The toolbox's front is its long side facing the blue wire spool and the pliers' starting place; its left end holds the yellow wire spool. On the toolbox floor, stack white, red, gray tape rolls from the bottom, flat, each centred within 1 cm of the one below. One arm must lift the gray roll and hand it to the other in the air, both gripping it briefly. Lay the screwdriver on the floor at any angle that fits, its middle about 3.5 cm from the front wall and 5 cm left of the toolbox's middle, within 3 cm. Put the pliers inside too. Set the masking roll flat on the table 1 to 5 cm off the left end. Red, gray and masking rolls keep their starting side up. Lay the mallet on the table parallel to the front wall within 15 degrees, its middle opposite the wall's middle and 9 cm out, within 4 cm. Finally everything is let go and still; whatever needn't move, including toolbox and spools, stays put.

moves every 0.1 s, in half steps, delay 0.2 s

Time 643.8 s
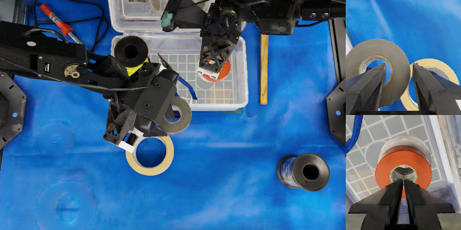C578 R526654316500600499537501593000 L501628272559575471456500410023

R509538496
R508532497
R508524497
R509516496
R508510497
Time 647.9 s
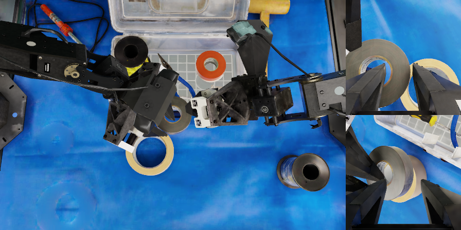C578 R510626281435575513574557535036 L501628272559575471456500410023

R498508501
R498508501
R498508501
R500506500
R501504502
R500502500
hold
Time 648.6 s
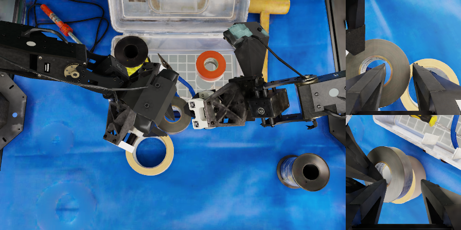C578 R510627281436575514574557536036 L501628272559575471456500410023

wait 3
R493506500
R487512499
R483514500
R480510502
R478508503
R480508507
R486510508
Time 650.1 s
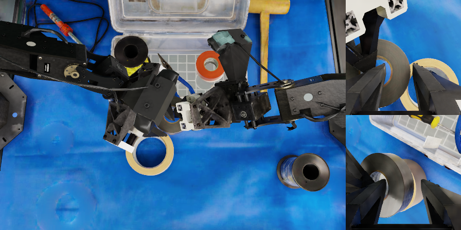C578 R505632282436576513574556536036 L500628272559575471456499410023

R497494502500500503463
R498496501500500503463
R502500503500500500472
R502500503500500500472
R501500502500500500472
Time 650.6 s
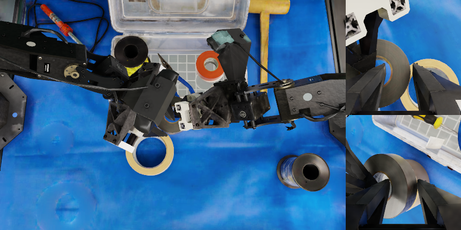C578 R505631281435575513574557536028 L501628272559575471456500410023

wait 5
L500502500500500500514
L500500500500500500508
L500500500500500500506
R500496497
R499498496
R499498496
R498496497 L495492503
R500498497 L493480505
R500498497 L487464506
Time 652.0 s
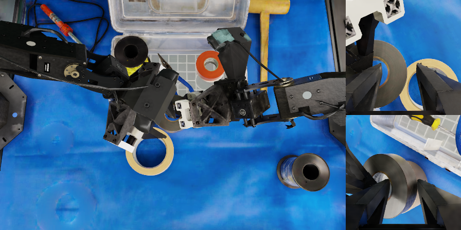C578 R505632282436575513574557536028 L500628272559575471456500410031

R500498497 L484454509
R498496497 L472440519
L461430528
R510488498500502500490 L470452523
R520478498500504500490 L486480515
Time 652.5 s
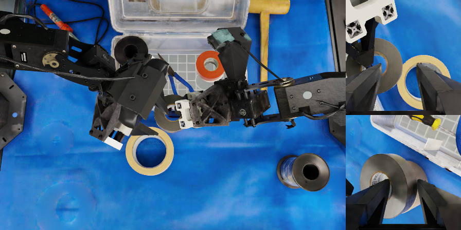C578 R505632282435575513574557536028 L495617273559575470455500411031

R537492521498530494490 L489494508502500506500
R546512541498552487490 L481490508504502509500
R550530560500564483490 L475532481516508526511
R550538572502568482490 L472574456526514540511
R549546578502568482490 L471610430534522552506
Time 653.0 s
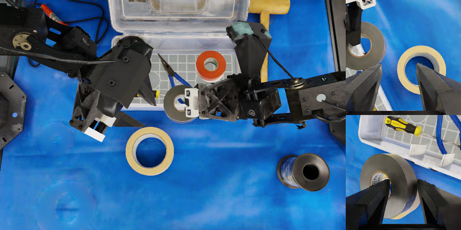C578 R512631289445579528583554513028 L491614275554579472454500411035

R548548579502570482490 L472622425537524557500
R547546582500570483490 L472622429539524556500
R547544584500572483490 L470622433539524556500
R545546578500572483490 L477604450532518546500
R544552569499572481490 L482588464525514536500
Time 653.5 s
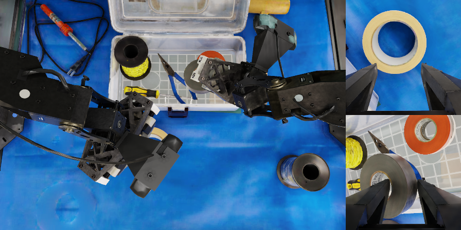C578 R524640304476584549584543467028 L484637258515598490439501421041

R530548547500552486490 L491562487515506521500
R518542529500534490490 L494546499508502511500
R509536513501518494490 L498526504
R504532509500510497490 L498516504
R503528508 L498514504
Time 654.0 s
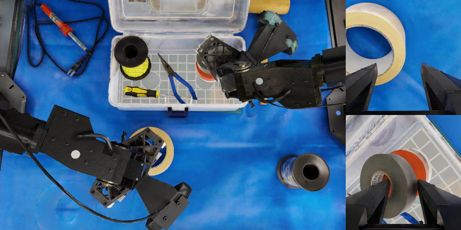C578 R529649313501585553571536440028 L482649253500600499434499425041

R506526508 L498512504
R507524507 L498512504
R509522509501504494490 L498510504
R510518508501502494490 L498510504
R510514508 L500506503
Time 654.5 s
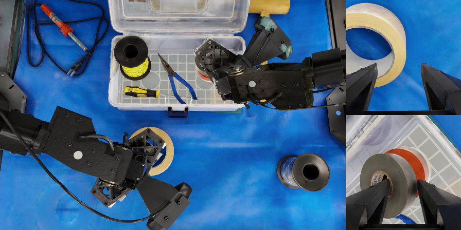C578 R529652313501585552570537439028 L482649253499600500434499425041

R510510508 L498504501
R510510508502504496490
R510510508
R509508506
R505504504
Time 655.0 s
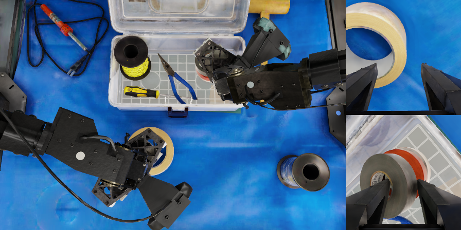C578 R529653314502585552570536439028 L482650254499600500434499425041

hold
hold
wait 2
R500500500500500500514
R499500498500500500513
R500500500500500500510
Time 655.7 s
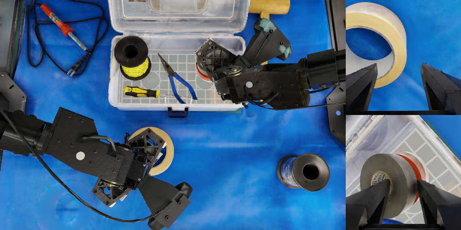C578 R530654314503585553570536438029 L482650254499600500434499425041

hold
hold
hold
R499486496 L498522501
R499470491 L498544501
R520442511488482501500 L500554503
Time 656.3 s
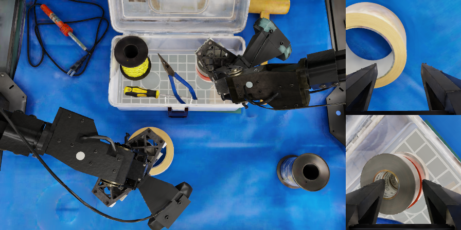C578 R530654314504585553570536438039 L482651254499600500434499425041

R535420529477464502500 L498552501
R558432562471458503494 L498542501
R572456582469460505494 L500534500
R569472581472464505500 L500520500
R566476576473466504500 L498510501
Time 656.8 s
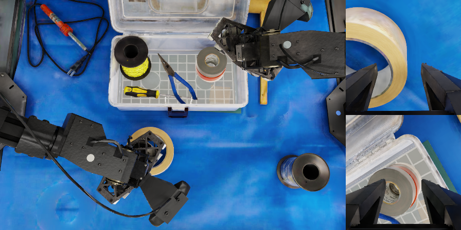C578 R539642323494592538585525454035 L481661254499600500434499425041

R561478570473466504500 L498506501
R559476571475468506500 L500504500
R562476574473468507500
R561470580473464507500
R542490563477472506500
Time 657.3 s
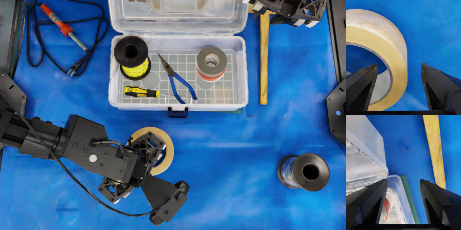C578 R555639339487598514596516477034 L481662254499600500434499425041

R524514544482480505500
R501522519491488504500
R491522509496494505500
R487510506
R492504506
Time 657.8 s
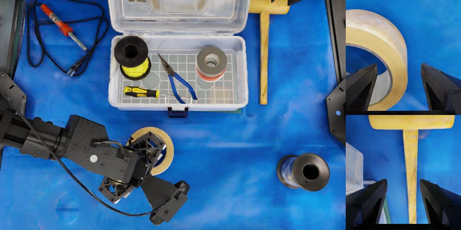C578 R563641347484599500598515489034 L481662254498600500434499425041

R495502503
R495500503
R495500503
R494500502
R496500501
hold
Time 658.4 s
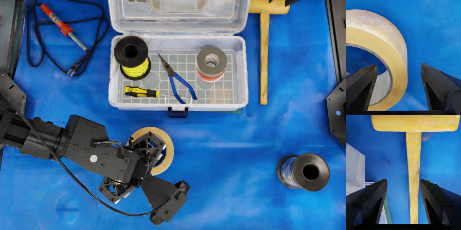C578 R562642348483599500598517490034 L481662254498600500434499425041

hold
hold
hold
L500498500502500499460
L501498502499500498460
L500498500499500498473
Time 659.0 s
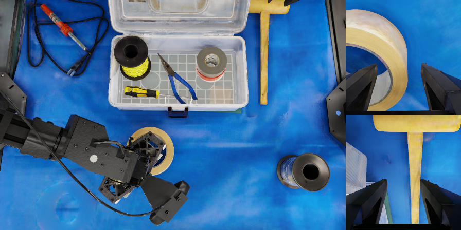C578 R562642348483599500598517490034 L481662254499600501434500425027

L500500500500498500481
L497500500500500500481
L500498500499500498481
R501510502 L500484500
R500520500 L499468498
R500530500 L499416498
R502534499 L504366499
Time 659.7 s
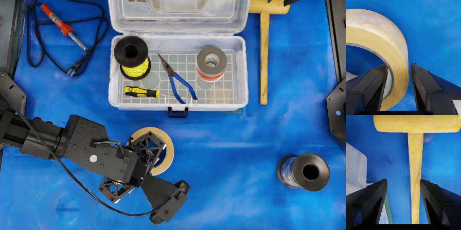C578 R561643348483598500598517490034 L481662254498600501434499425019

R502534499500498500500 L507332500498496494490
R500534500 L502328506498490494490
R502534499 L486364525498464494490
R503534498 L473400541498442494490
R503534498499498498500 L455440565499430496490
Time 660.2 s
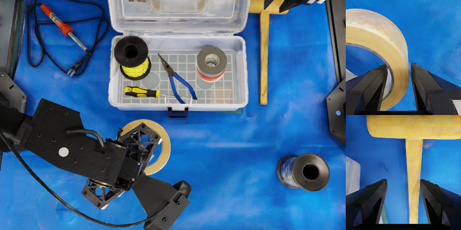C578 R561650348482598500598518491034 L479635255497600501440499420019

R502534499 L440466578500426497490
R502534499 L430484588500426497490
R503536498 L427488590500426497490
R503536498 L427492590500426497490
R503534498 L425494589502426499490
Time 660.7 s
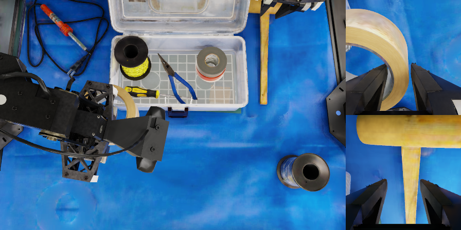C578 R562657348483599500598517492034 L466628271498600500493500400019

R502534499 L433508579502426499490
R502534499 L442522570502426499490
R502532499 L458562551500442500490
R503530498 L472596537500458500490
R503522498 L487628519500478500490
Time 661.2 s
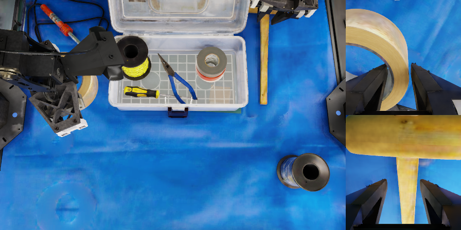C578 R562664348483599500598517492034 L452632287499600499547500412019

R503518498 L494648509501490502490
R503512498 L496622505
R503506498 L496588505
R502504496 L496556505
R503502498 L495542503
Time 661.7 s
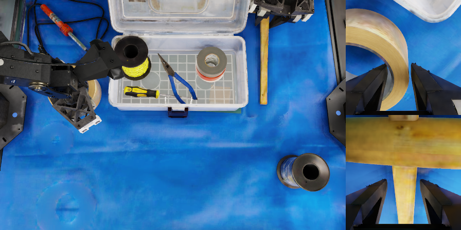C578 R562667348483599500598517492034 L451656289500600499556499417019

L495524503
L495514503
L495508503
L495508503
L495508503
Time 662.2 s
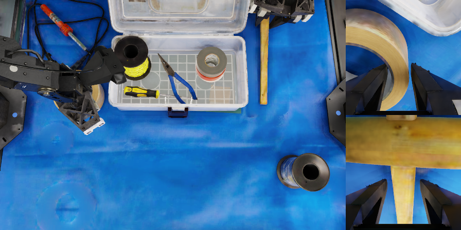C578 R562667348483599500598517492034 L451661289500600499556499417019

L495508503
L495506503
L497504502
hold
hold
hold
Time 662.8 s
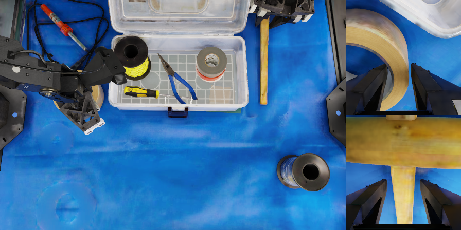C578 R562667348483599500598517492034 L450662289499600500556501417019

hold
R499500498500500500466 L500500500500500500517
R500500500500500500466 L500500500500500500517
R500500500500500500480 L500500500500500500514
R499500498500500500480
R500500500500500500480
hold
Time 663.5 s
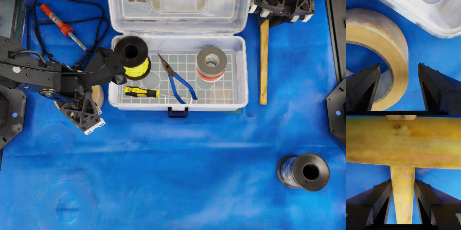C578 R562667348483599500598517492021 L450662289499600500556501417035

hold
R523488484500494500490 L500484500
R547474470500490500490 L500470500
R569444442501480502490 L488422501
R575420423502472503490 L480382502
R546404402502464503490 L455382502
R517402388501460502490 L438402502
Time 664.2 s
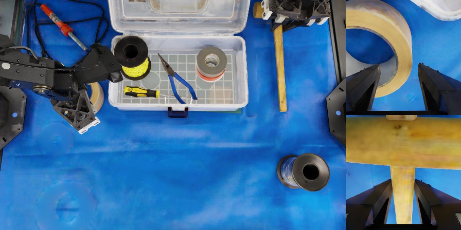C578 R572660339483599497598517504021 L447652289497600500556502417035

R475412381500454500490 L441430502
R446420374500448500490 L448452502
R420438378500448500490 L470476502
R401442386501446502490 L488490501
R387458394503448500490
